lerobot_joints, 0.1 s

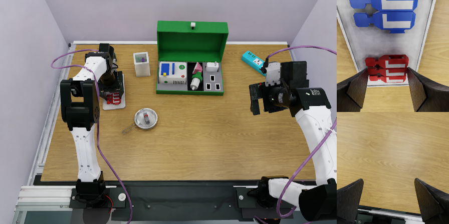R joints 3 67 69 -56 -5 -9, 276 -283 209, 58 11 -81, 22 -98 3, 81. L joints -2 127 102 -54 -2 -9, 436 297 21, 17 2 -98, 14 -99 0, 61. Camera -172 50 947, 49 0 -87, 0 -100 0
{"right_j1.pos": 2.8, "right_j2.pos": 67.3, "right_j3.pos": 69.4, "right_j4.pos": -55.9, "right_j5.pos": -4.8, "right_j6.pos": -8.9, "right_grip.pos": 98, "left_j1.pos": -2.1, "left_j2.pos": 127.4, "left_j3.pos": 101.9, "left_j4.pos": -54.3, "left_j5.pos": -1.8, "left_j6.pos": -9.1, "left_grip.pos": 74}

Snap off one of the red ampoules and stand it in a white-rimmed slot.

{"right_j1.pos": 22.0, "right_j2.pos": 61.6, "right_j3.pos": 61.9, "right_j4.pos": -50.3, "right_j5.pos": 9.9, "right_j6.pos": -13.8, "right_grip.pos": 89, "left_j1.pos": -3.8, "left_j2.pos": 122.2, "left_j3.pos": 102.5, "left_j4.pos": -60.0, "left_j5.pos": -0.6, "left_j6.pos": -14.4, "left_grip.pos": 24}
